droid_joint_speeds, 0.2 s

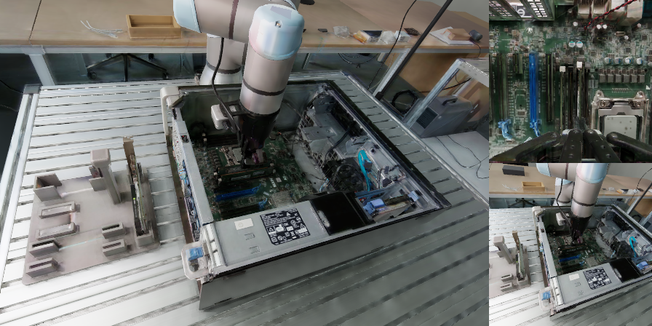R joints 60 -93 134 -132 -89 -119, 388 -66 64, 0 1 -100, -100 3 0, 1. Camera 724 -274 501, -57 35 -74, 35 92 17

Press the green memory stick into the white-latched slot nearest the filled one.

[-0.01, 0.02, 0.00, -0.02, 0.00, -0.01, 1.00]
